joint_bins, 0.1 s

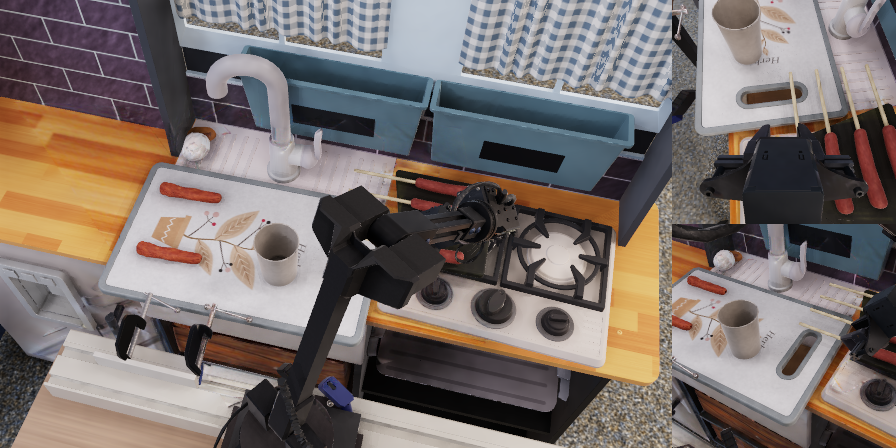R joints -35 18 20 37 73 -136, 282 -88 77, 12 62 -78, 99 -15 3, 30. Camera -223 -94 878, 54 11 -84, 22 -98 1

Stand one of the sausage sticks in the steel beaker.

131 127 125 116 121 134 128
